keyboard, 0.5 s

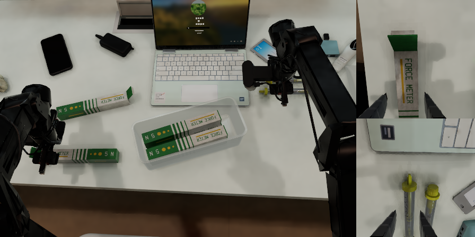R 227 793 498, 1 99 17, 2 -17 99, 29. L -391 789 311, -17 99 -1, 2 2 100, 45. Camera 850, -6 89 45, 100 7 0

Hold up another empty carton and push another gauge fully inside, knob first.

R> d1 f32 w6 x24 L> a4 f29 s1 x9
